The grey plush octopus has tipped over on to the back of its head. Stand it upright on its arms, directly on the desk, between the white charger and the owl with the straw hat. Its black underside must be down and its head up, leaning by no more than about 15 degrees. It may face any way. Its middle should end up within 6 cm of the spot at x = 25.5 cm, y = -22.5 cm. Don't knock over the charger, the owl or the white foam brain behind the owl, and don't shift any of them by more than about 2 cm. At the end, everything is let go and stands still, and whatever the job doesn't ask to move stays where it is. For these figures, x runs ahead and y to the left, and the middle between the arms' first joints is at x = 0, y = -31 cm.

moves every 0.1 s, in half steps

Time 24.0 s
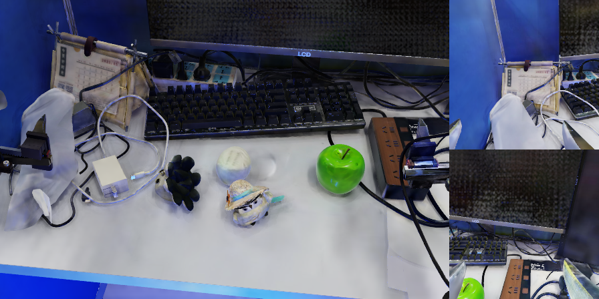C541 R574587366502491600599488497088 L425595380506501600599515494088

L508504505496508500500
L517508509492514499500
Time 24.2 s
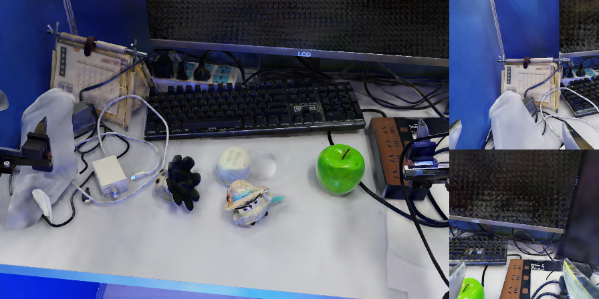C541 R574587366502491600599488497088 L425597381508505600599515492088

L542512518484534499500
L558512525480550500500
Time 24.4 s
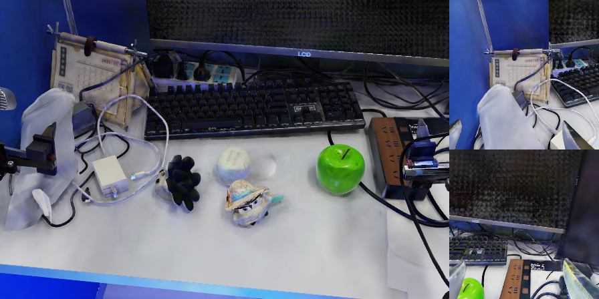C541 R574587366502491600599488497088 L428600383518513597597513480088

L581520525474572502500
L594524524472586506500
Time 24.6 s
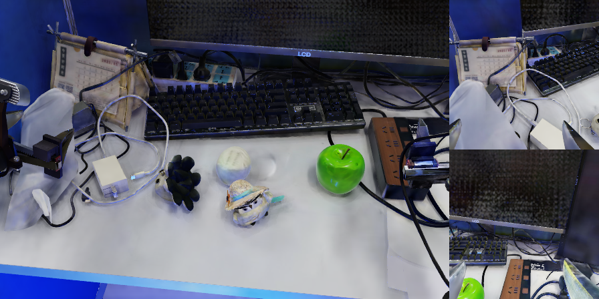C541 R574587366502491600599488497088 L436604385539525589590509457088

L594528516475594512500
L587534508478594518500
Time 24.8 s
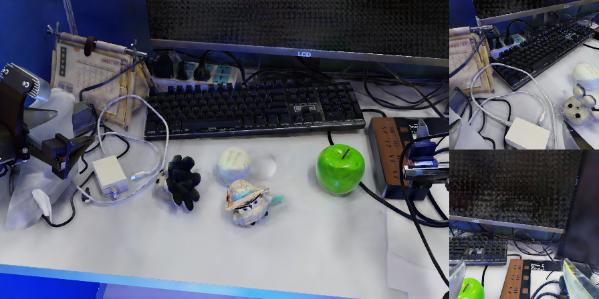C541 R574587366502491600599488497088 L444608388562535570574506433088

L572542498480594524500
L561552489480594528500
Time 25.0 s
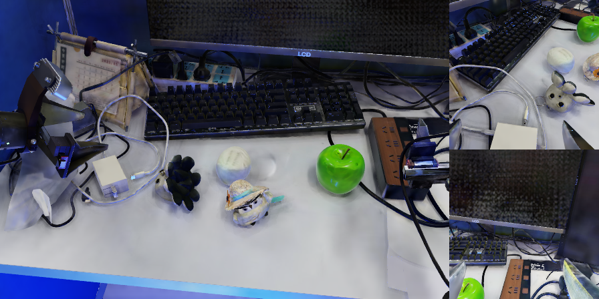C541 R574587366502491600599488497088 L450612389575546547551504414088

L551552481486594523500
L542548480489594517500
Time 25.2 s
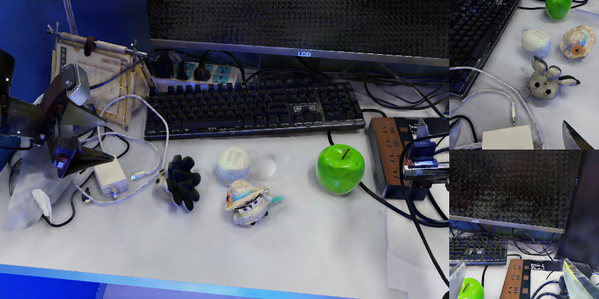C541 R574587366502491600599488497088 L455618390581554521524502403088

L532536479495582507500
L524522478496570500500
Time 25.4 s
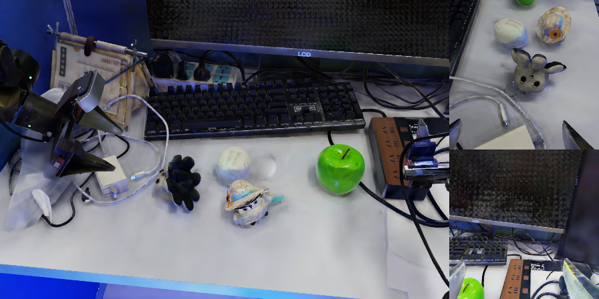C541 R574587366502491600599488497088 L457622389582557499499500400088

L516510480498548496500
L509504483498532496500
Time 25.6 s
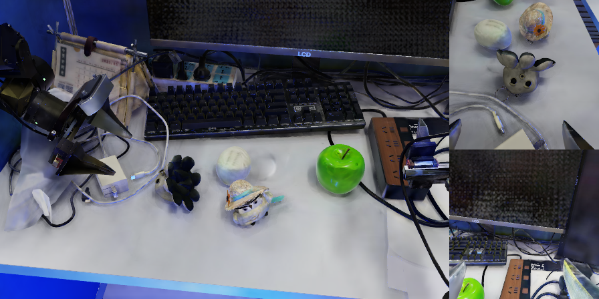C541 R574587366502491600599488497088 L459623389582556488485500401088

L503498486498516498500
L501496490498506498500
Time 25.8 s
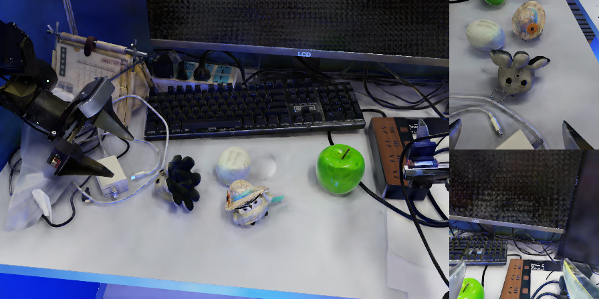C541 R574587366502491600599488497088 L459624388581556484481501402088

L501494492
L501494492
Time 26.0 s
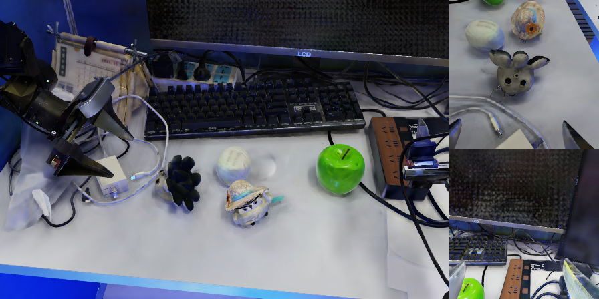C541 R574587366502491600599488497088 L459624388581556484480501402088

L501494494
L501494494
L501492494
L501492494
L501494494
L501494494
L501492494
L503492494
L501492494
L501494494
L501492494
L501492494
L501494494
L501494494
L501494494
L501492494
L501494494
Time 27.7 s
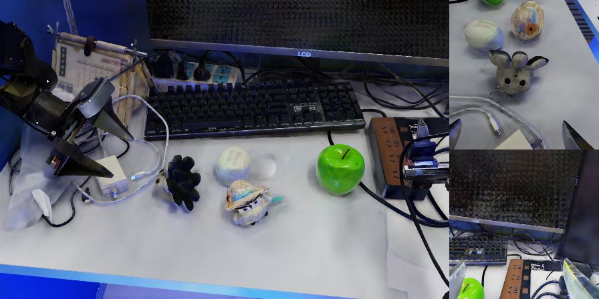C541 R574587366502491600599488497088 L459624388581556484480501402088

L501494494
L502494496
L502494496
L502494496
L530494493498500496500
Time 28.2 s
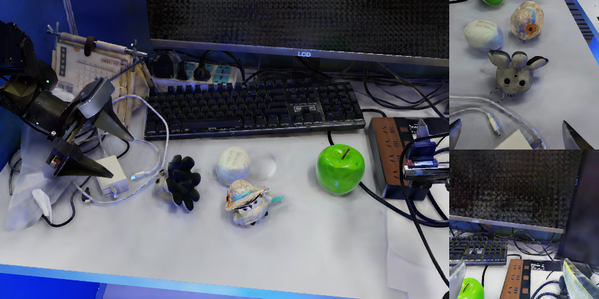C541 R574587366502491600599488497088 L459624387581556484480500402088

L555494489497500494500
L570498492497500490500
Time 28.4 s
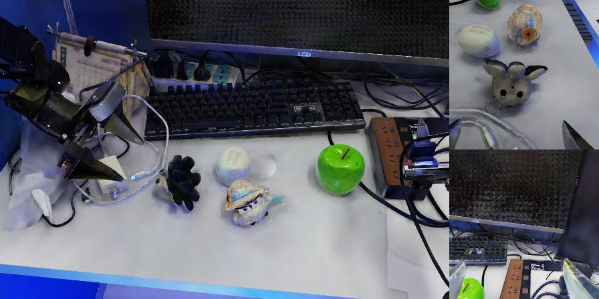C541 R574587366502491600599488497088 L465624386581555482479500402088

L568502496495500486500
L562520495495498484500
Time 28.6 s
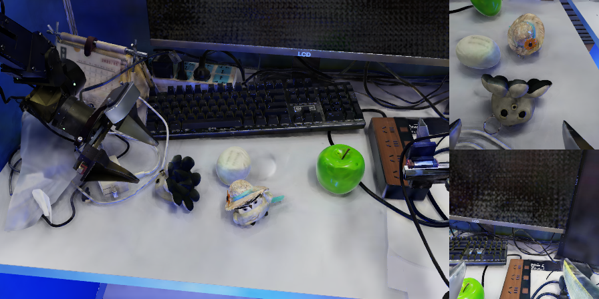C541 R574587366502491600599488497088 L471625385583553482478500402088

L560536493495498484500
L554546493495498490500
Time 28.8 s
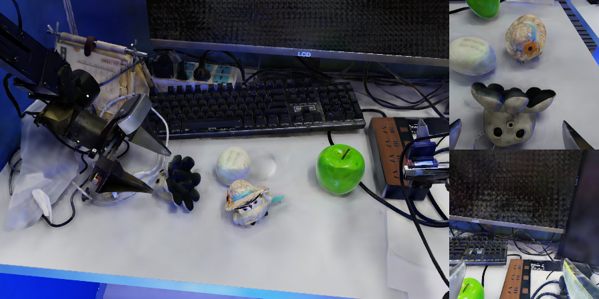C541 R574587366502491600599488497088 L476630384584550481479499402088

L550546496499498492500
L538534497
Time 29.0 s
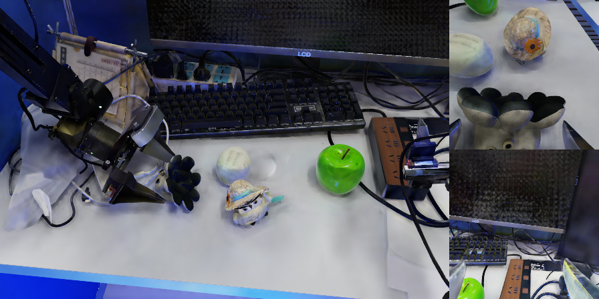C541 R574587366502491600599488497088 L480635383585549481479499402088

L526520500
L514504503500500496460
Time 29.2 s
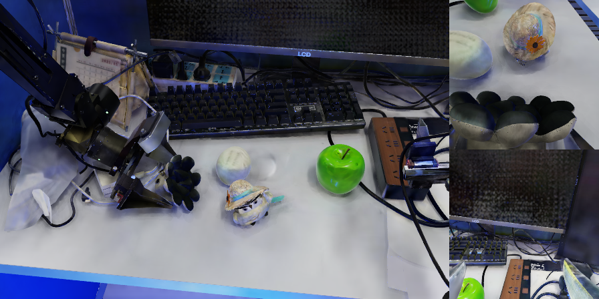C541 R574587366502491600599488497088 L482637383585549482479500402081

L506498499498500496460
L504496498498500496460
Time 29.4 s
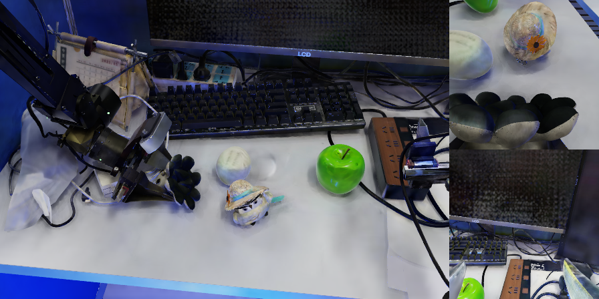C541 R574587366502491600599488497088 L482637383585549482479500402052

L504496498498500496470
L502496498498500496478
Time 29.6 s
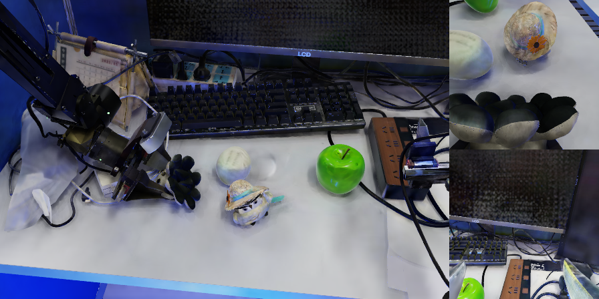C541 R574587366502491600599488497088 L482637383585549482479500402048

L504496498498500496478
L504494498498500496478
L504494498
L502496498
L502496498
L504494498
L504494498
L502494498
L502494498
L504494498
L504494498
L502494498
L502494498
L504494498
L504494498
L504494498
L502494498
L502494498
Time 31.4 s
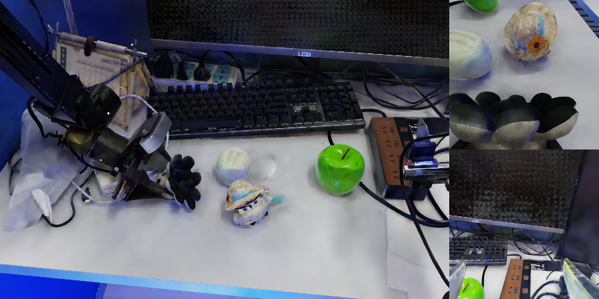C541 R574587366502491600599488497088 L482637383585549482479499402048

L502496498
L502496498
L502496498
L502496498
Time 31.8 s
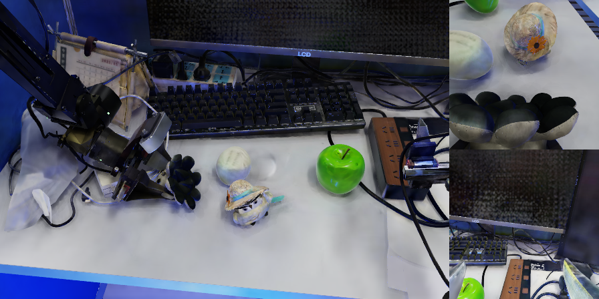C541 R574587366502491600599488497088 L482637383586548481479499402048

L502496498
hold
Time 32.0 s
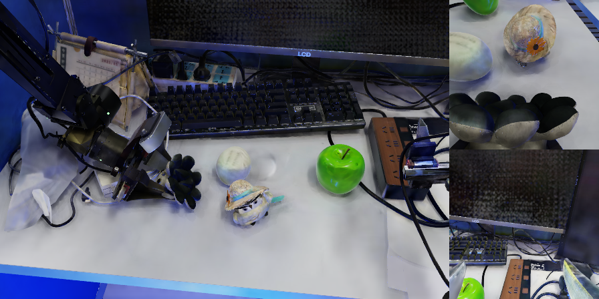C541 R574587366502491600599488497088 L482637383586548481479499402048

hold
hold
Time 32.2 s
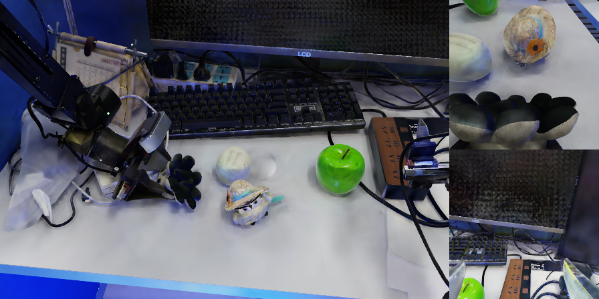C541 R574587366502491600599488497088 L482637383586547481479499402048

hold
L500492500500498504505
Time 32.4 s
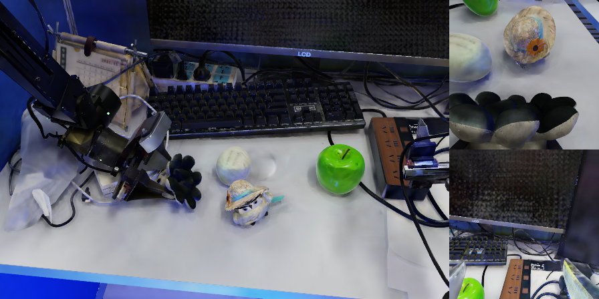C541 R574587366502491600599488497088 L482637383586547481479499402048

L500484498501498506500
L500468498493488517500
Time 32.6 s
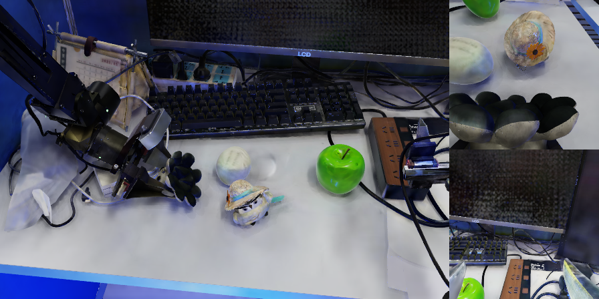C541 R574587366502491600599488497088 L482634383586548482481498402048

L500460496486478527500
L500456496467460537500
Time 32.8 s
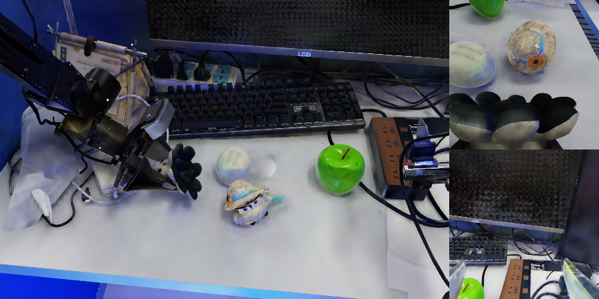C541 R574587366502491600599488497088 L483629382583554486489491401048

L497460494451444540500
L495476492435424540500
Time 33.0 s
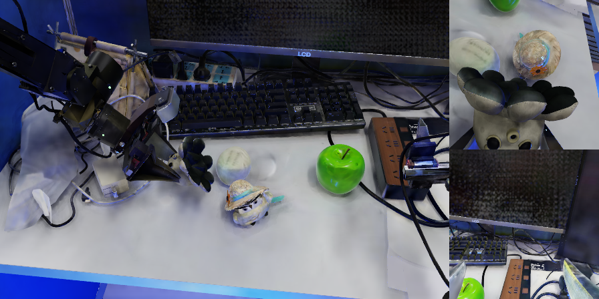C541 R574587366502491600599488497088 L483625381578562491508475403046

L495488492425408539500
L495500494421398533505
